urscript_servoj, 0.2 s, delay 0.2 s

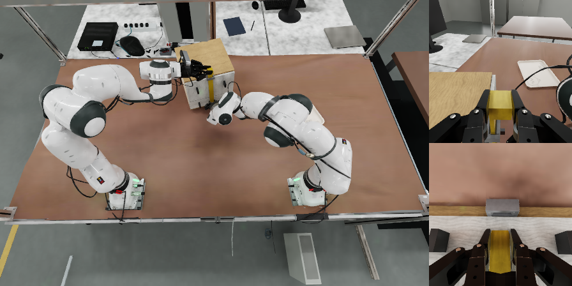R joints 71 44 -28 -99 -94 167 -49, 536 21 63, 76 21 -62, -28 96 -2, 30. L joints -48 7 11 -119 -109 142 125, 530 29 361, 28 -91 -31, -96 -29 -1, 30. Camera -274 -8 1192, 41 1 -91, -1 -100 -2
servoj([1.2401, 0.7686, -0.4865, -1.7361, -1.6413, 2.9101, -0.8617]) # right
rq_move(168) # right
servoj([-0.8353, 0.1170, 0.1988, -2.0721, -1.9086, 2.4811, 2.1817]) # left
rq_move(169) # left

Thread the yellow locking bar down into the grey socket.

servoj([1.2497, 0.7549, -0.4906, -1.7474, -1.6619, 2.9109, -0.8345]) # right
rq_move(167) # right
servoj([-0.8354, 0.1515, 0.1989, -2.0783, -1.9577, 2.4693, 2.2487]) # left
rq_move(255) # left
